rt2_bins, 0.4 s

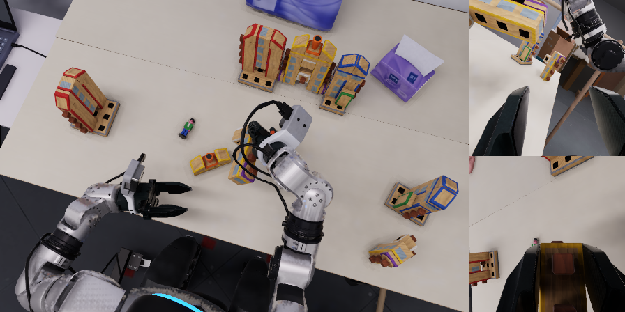R 397 47 164, 52 52 -68, 0 -79 -61, 31. L 206 122 147, 39 -91 14, -82 -28 50, 48. Camera 137 -22 857, 26 12 -96, 43 -90 0

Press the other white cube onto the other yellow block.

0 125 126 118 116 144 115 255 128 128 128 128 128 128 103
